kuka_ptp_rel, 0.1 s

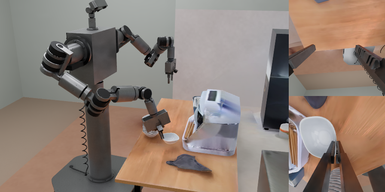R joints 148 -96 9 51 50 -62 -65, 493 -142 87, 26 20 -95, -77 -55 -33, 3. L joints -126 -59 131 -115 -51 116 -55, 380 436 250, 1 -1 -100, -1 -100 1, 78. Camera 937 -1682 922, -32 88 -34, 94 34 0

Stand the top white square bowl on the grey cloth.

R: PTP_REL {A1 -0.38, A2 0.11, A3 -0.90, A4 -2.10, A5 -0.29, A6 1.88, A7 0.95}
R: GRIP(0.0)
